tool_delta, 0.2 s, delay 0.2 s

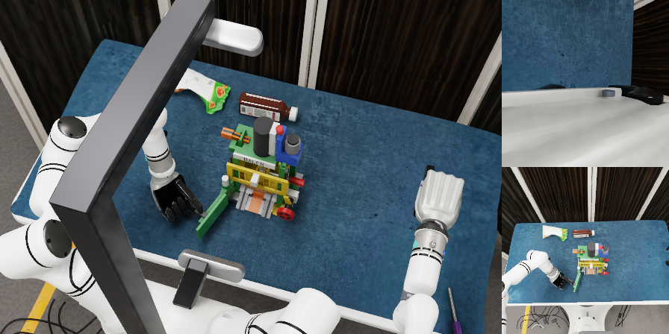R 363 1221 639, -15 84 52, 27 -48 84, 49, tips -14 69 142, -26 133 141, -27 81 80, -45 84 77, -63 89 72. L -125 1440 696, 81 21 -55, -15 98 15, 32, tips 12 77 140, 25 125 139, 30 85 81, 49 88 78, 67 93 74. Camera 1502, 0 87 50, 100 0 0

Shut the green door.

R489507499502499511482t500505498i500491498m500500500l500500500 L502501498500500499522t500495501i500507502r500500500
